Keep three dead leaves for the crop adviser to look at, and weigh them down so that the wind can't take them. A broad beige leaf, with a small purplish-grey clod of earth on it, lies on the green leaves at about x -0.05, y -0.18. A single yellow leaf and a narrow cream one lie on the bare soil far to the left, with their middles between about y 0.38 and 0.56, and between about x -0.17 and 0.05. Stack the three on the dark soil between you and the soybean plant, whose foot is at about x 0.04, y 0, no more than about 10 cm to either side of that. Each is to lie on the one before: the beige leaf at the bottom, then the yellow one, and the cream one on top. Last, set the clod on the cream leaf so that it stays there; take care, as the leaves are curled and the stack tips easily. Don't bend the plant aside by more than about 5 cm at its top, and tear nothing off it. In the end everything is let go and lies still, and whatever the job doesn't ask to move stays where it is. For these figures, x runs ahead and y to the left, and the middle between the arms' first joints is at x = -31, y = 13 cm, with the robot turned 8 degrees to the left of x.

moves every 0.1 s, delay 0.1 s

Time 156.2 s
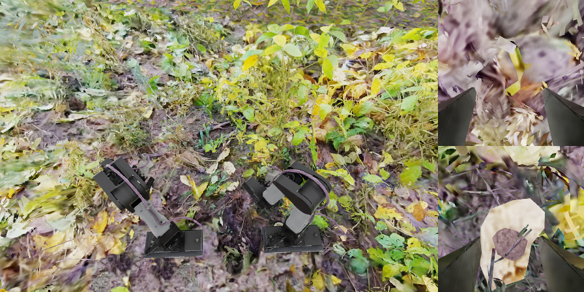C558 R550769347539572558589488456060 L403760353525591532581498442071

R455505500515516511500
R461506500513515511500
R471511501510512511500
R479514502508509511500
R486515500505507509500
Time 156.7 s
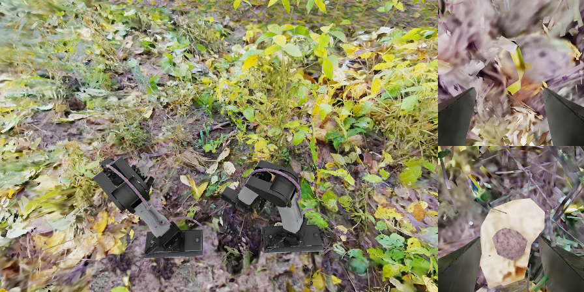C558 R537772346545566561583494445060 L403759354525591532582498442071

R489512500503504507500
R488510501503503507500
R491509501502502506500
R492510500502502505500
R493510500501502505500
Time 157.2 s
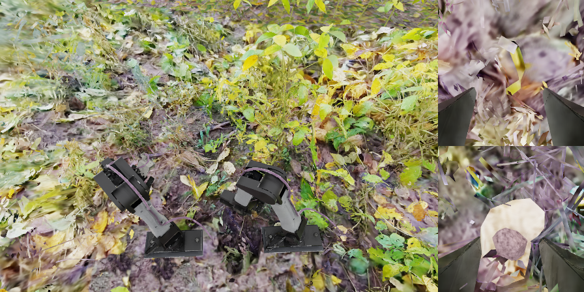C558 R535777346546565561581497442060 L403759354525591532582498442071

R493510500501502505500
R493507500501501505500
R493505500501501505500
R494503499501501505500
R495502499500501504500
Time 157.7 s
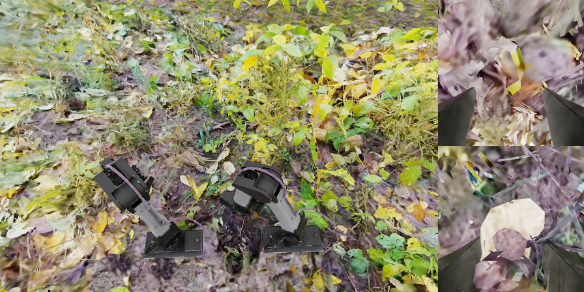C558 R535780346545565561581498442060 L403759354525591532582498442071

R495502499500501504500
R495502499500501504500
R495502498500501504500
R496501498500501503500
R497501498500501503500
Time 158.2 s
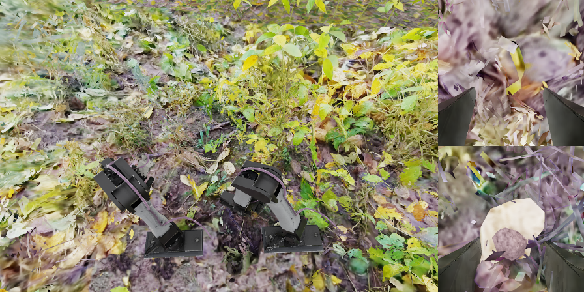C558 R534780347545565562581499442060 L403759354525591532582498442071

R498501498
R498501498
R500501498
hold
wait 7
R500501499499500500526
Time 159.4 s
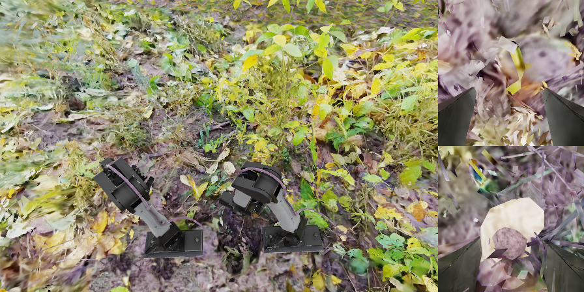C558 R534780347544565562581501441059 L403759354525591532582498442071

R500501498499500500526
R501501498498500500516
R500500500500500500500
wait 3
R500493500 L499504499498502499500
R500487500 L498509499496505497500
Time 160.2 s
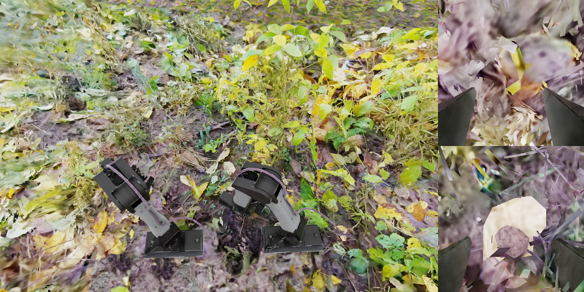C558 R533780347543565562581503441084 L403759354525591532582498442071

R499481501 L496518498493509495500
R498477504503498500500 L497529495489513493500
R497480506502493500500 L497531493489514493500
R499486506500488498500 L495530493489515494500
R501489505497482496495 L496524494492512496500
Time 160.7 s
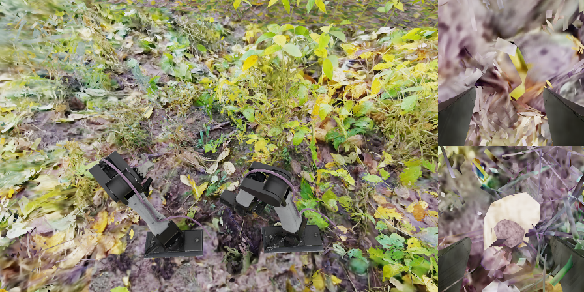C558 R533776345541568560581503441084 L402765354534592521576487436071

R502489505495477494495 L497521495495509497500
R505489504493475493494 L500518494497506498500
R506490504493474491495 L501518495497504498500
R506491503492473490494 L502519495497503499500
R506492502493472491494 L502520495498502499500
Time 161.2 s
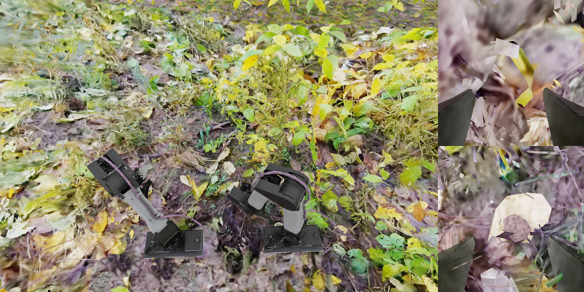C558 R531773345520575563594504465076 L401771353539591512569480430071

R505493503495479492500 L502516495
R505494503495479492495 L503512494498502499495
R504494504495478493500 L504510494498502499495
R503492504495475495494 L504510494498502498494
R503493503494473495500 L504510493497502498494
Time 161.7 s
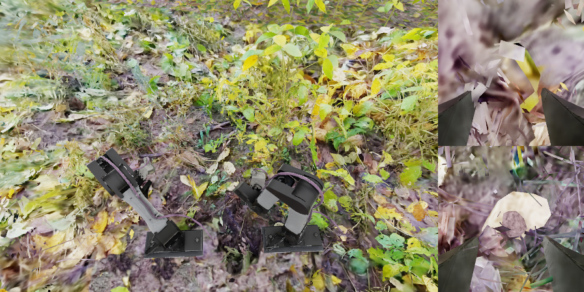C558 R532772344506581559600500491068 L400773354538592512568481430067

R502493503494472495494 L504510494498502498494
R501494502494472495500 L503507495498501499494
R500493502494471496494 L503506495498500499494
R501494501494471496495 L504506495498500499494
R501494502494472497494 L504505494498500499494
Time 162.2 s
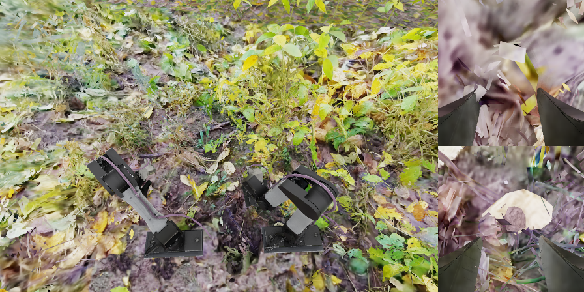C558 R532771344489587549598500521059 L400775354538592512567481428056

R499493503495472498500 L505505494497500498494
R496491507497476499500 L505505494497500498494
R493489512500480500500 L505504494497499498494
R492489516503487501500 L506504493497499498494
R493490516505492501500 L506504493497499498494
